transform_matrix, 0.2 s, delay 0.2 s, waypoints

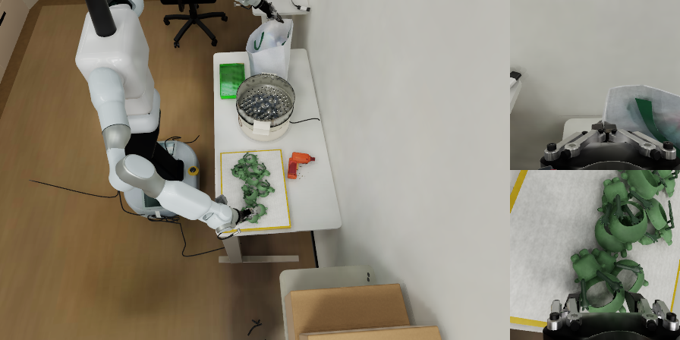R 488 -557 52, 42 27 -87, 84 25 48, 58. L 730 433 301, 73 1 -69, -1 -100 -3, 3. Camera 469 -1011 1415, 4 45 -89, 100 -8 0
right matrix: -0.345 0.841 0.416 0.488 0.930 0.246 0.274 -0.557 0.128 0.481 -0.867 0.052; gripper: 0.058
left matrix: 0.685 -0.015 0.728 0.730 -0.035 -0.999 0.013 0.433 0.728 -0.035 -0.685 0.301; gripper: 0.003

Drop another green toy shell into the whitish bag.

right matrix: -0.344 0.835 0.429 0.485 0.931 0.242 0.275 -0.551 0.126 0.494 -0.861 0.135; gripper: 0.017
left matrix: 0.689 -0.011 0.724 0.730 -0.033 -0.999 0.016 0.433 0.724 -0.035 -0.689 0.301; gripper: 0.000
